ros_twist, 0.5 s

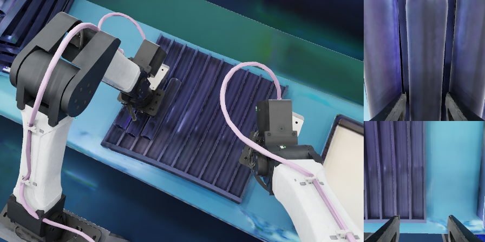R 315 -101 193, 33 0 -95, 0 -100 -1, 45. L 360 214 48, 19 1 -98, 1 -100 0, 37. Camera 65 -25 959, 30 14 -94, 43 -90 0

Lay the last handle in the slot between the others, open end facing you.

right_twist: {linear: {x: 0.000, y: 0.000, z: 0.000}, angular: {x: 0.00, y: 0.00, z: 0.00}}
right_gripper: {position: 0.046}
left_twist: {linear: {x: -0.002, y: 0.003, z: 0.066}, angular: {x: 0.00, y: 0.00, z: 0.00}}
left_gripper: {position: 0.036}
